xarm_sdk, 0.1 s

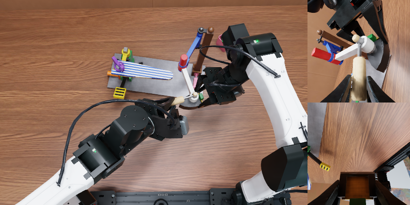R 278 -108 210, -16 50 -85, -96 -30 0, 40. L 245 -19 261, 63 -67 -40, -68 -21 -70, 16. Camera 27 32 912, 33 -1 -95, -2 -100 0
right.set_servo_cartesian([277.7, -108.4, 209.5, 180.0, 31.7, -72.8])
right.set_gripper_position(363)
left.set_servo_cartesian([245.1, -19.5, 261.5, -119.9, -36.1, -118.2])
left.set_gripper_position(148)

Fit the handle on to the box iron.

right.set_gripper_position(0)
left.set_servo_cartesian([245.3, -22.2, 261.5, -119.8, -36.4, -118.5])
left.set_gripper_position(0)
